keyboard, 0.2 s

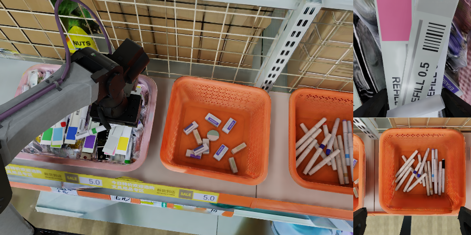R 365 505 172, 5 89 46, 99 1 -12, 90. L -132 702 278, 0 100 3, 99 0 -15, 51. Camera 803, 0 93 37, 100 0 0

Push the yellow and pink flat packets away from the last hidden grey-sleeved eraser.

L> a12 k1 x3
